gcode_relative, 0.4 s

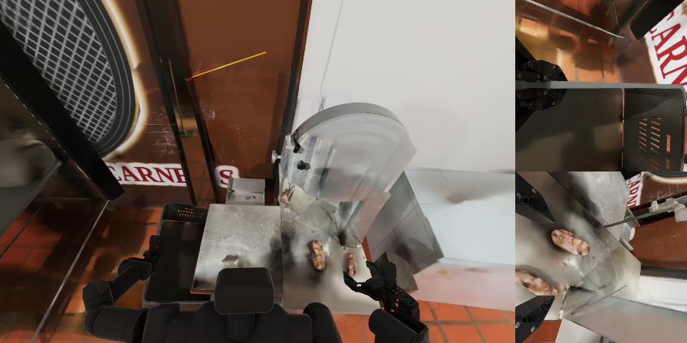R 265 -428 670, 74 34 -58, 39 -92 -3, 108. L 435 595 295, 57 36 -74, 12 -93 -35, 10. Camera -72 -46 1602, 67 3 -74, 4 -100 0

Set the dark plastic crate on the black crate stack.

T2 G91 G1 X3.6 Y-12.8 Z-13.8 A-2.7 B0.4 C-0.5 S0.0
